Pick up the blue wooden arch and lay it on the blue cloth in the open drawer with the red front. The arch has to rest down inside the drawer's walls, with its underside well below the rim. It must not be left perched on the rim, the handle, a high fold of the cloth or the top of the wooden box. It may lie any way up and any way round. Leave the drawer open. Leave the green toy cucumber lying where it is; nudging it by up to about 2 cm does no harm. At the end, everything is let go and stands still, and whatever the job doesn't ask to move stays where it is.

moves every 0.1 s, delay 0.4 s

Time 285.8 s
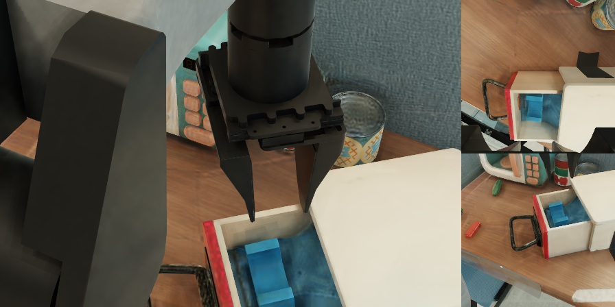C551 R508616334500600495598500520039

hold
hold
hold
hold
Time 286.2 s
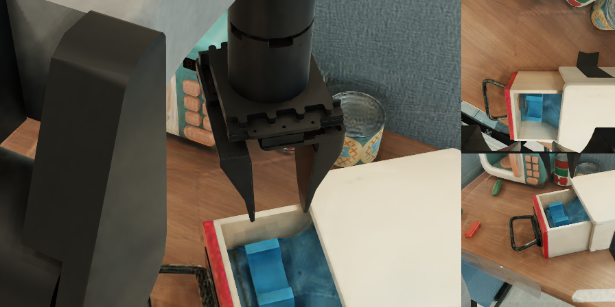C551 R508616334500600495598500520039

hold
hold
hold
hold
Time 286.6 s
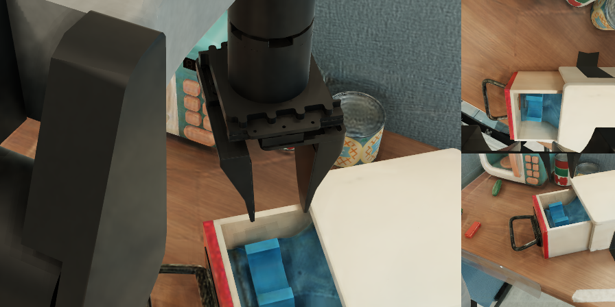C551 R508616334500600495598500520039

done
